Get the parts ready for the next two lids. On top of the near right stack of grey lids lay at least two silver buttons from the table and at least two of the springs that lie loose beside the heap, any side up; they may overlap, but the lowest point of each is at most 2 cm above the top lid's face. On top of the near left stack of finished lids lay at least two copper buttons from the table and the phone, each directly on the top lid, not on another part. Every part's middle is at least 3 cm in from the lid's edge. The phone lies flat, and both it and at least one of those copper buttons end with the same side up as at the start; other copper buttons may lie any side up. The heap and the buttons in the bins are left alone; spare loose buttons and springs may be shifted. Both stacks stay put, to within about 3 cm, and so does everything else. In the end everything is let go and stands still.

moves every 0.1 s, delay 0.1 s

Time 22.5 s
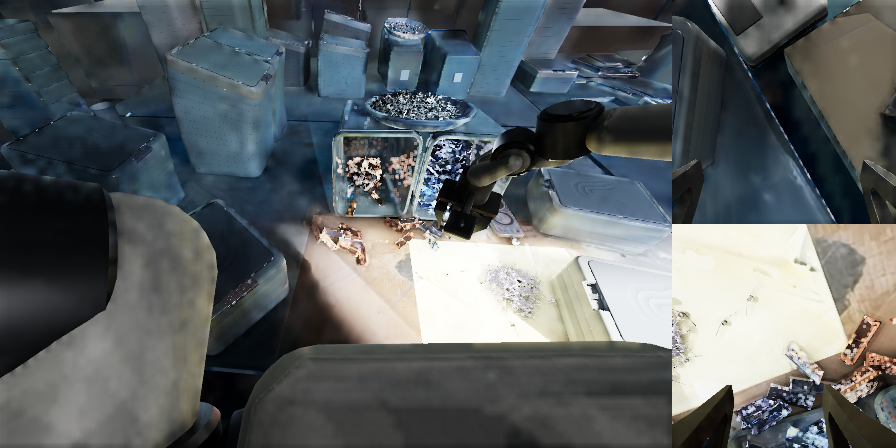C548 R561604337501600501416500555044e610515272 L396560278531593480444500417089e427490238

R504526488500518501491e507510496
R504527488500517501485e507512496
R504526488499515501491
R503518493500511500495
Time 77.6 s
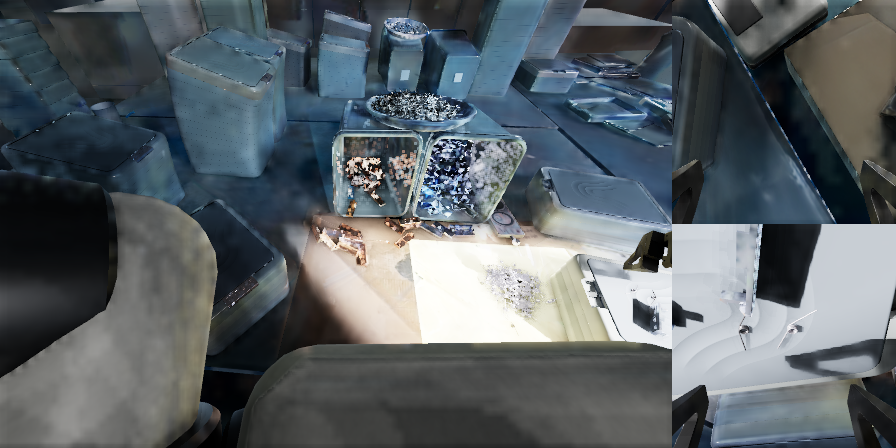C548 R640602314516594531411499546080e613502237 L396560278531593480444500417089e427490238

R473501530500490500500
R473502529501490500500
R472503527500490500505
R473503527500490500505
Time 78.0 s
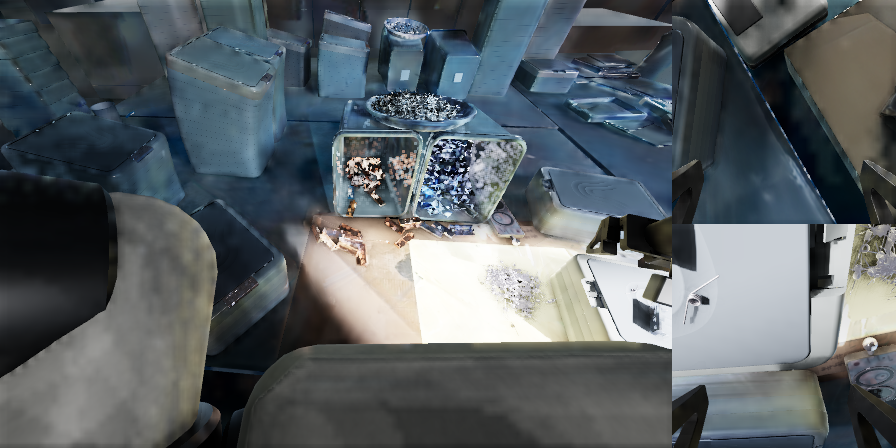C548 R631603325512594533406500535081e616506242 L396560278531593480444500417089e427490238

R473502528501491500500
R474504526500491500500
R475505527499491500500
R476504528500491500500
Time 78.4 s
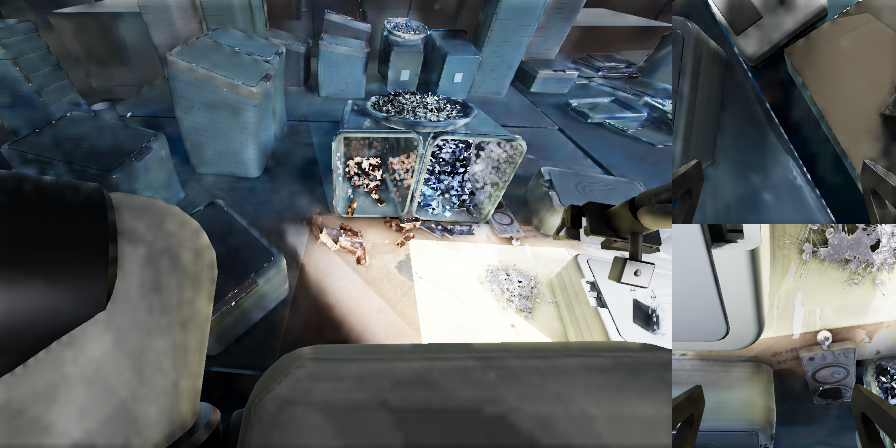C548 R621604336507594535403499523083e618511249 L396560278531593480444500417089e427490238

R482508528500492500505
R485512530500492500505
R487513529500492500500
R490517528499492500500
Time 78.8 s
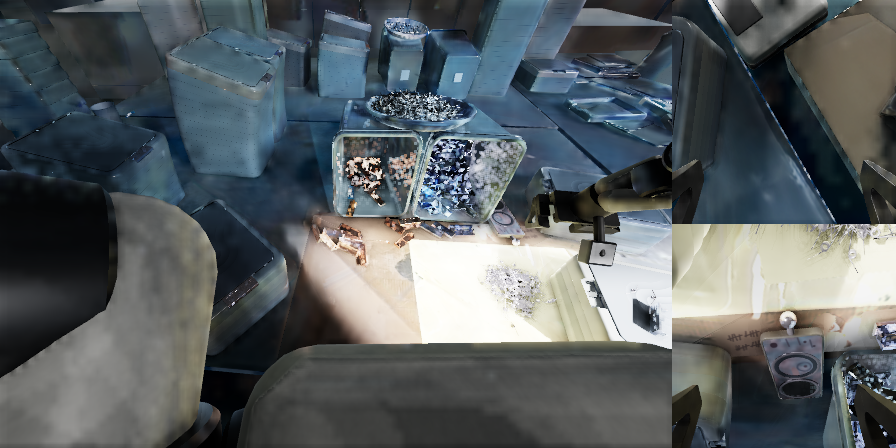C548 R615607347505593536401500512087e619519258 L396560278531593480444500417089e427490238

R494519527499493501500
R497518525500494501500
R495514516500495501500
R497510513e500519510
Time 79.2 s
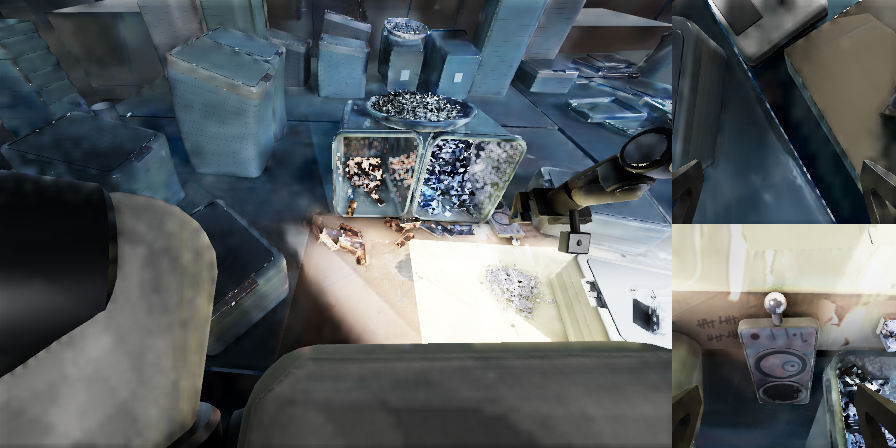C548 R614613357502593535400500504087e619529267 L396560278531593480444500417089e427490238

R499508512e500518509
R501511509499499500500
R500513504
R498506507
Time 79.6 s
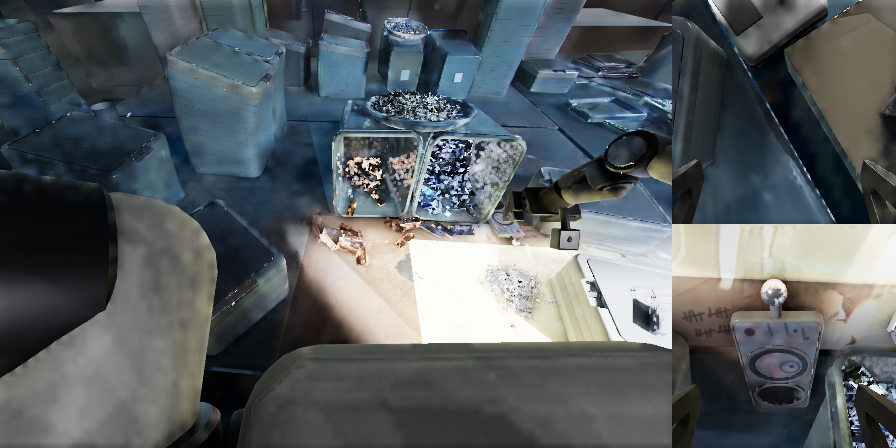C548 R615616361502594535400501503087e618534270 L396560278531593480444500417089e427490238

R498501508501499501500
R499502505
R500503504
R500503504
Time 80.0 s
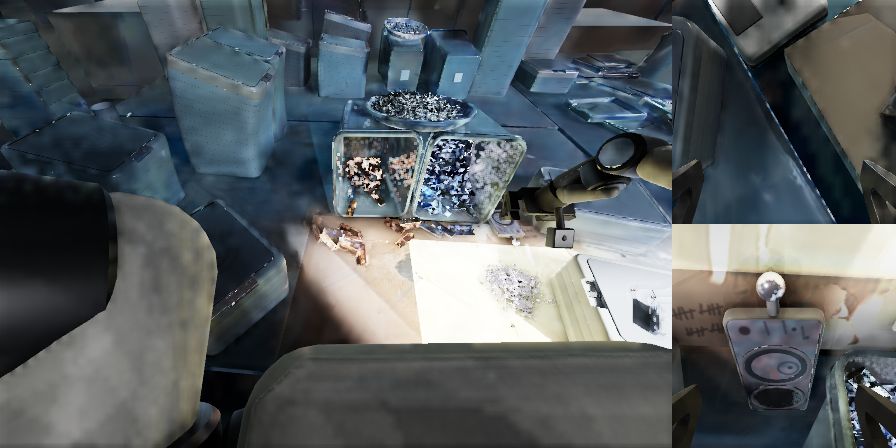C548 R615618363501593535400500503087e617537272 L396560278531593480444500417089e427490238

R500503504500499500500
R499502503
R499501502
hold
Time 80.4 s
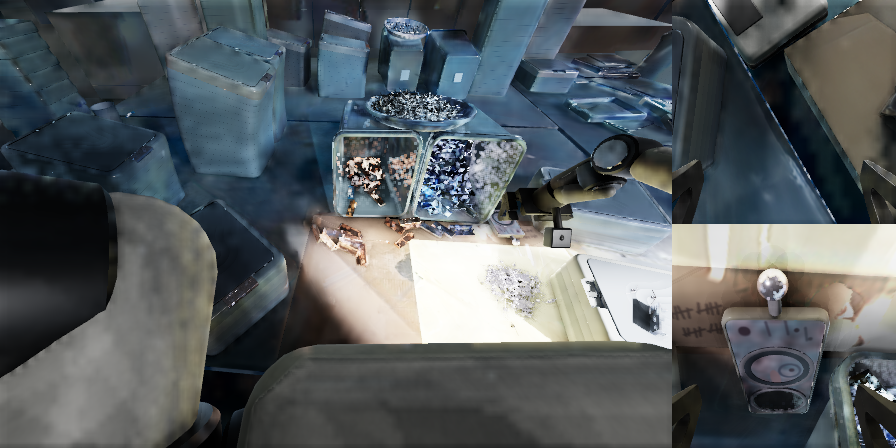C548 R615619364501594535400500502087e617538273 L396560278531593480444500417089e427490238

hold
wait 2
R500501501
R501502503
R501503503
